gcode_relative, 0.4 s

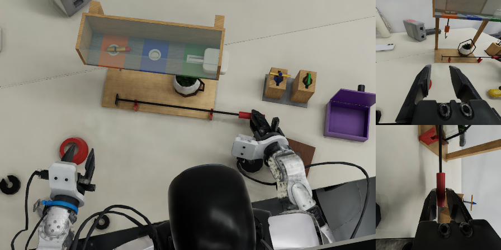R 278 -159 41, 87 16 -48, 50 -14 86, 16. L 230 222 151, 90 -29 -33, -30 -95 0, 33. Camera -5 42 1085, 27 -4 -96, -16 -99 0

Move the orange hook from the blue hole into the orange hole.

T1 G91 G1 X0.3 Y0.1 Z-7.8 A0.0 B0.0 C0.0 S0.0
T2 G91 G1 X0.0 Y0.0 Z0.0 A0.0 B0.0 C0.0 S34.0
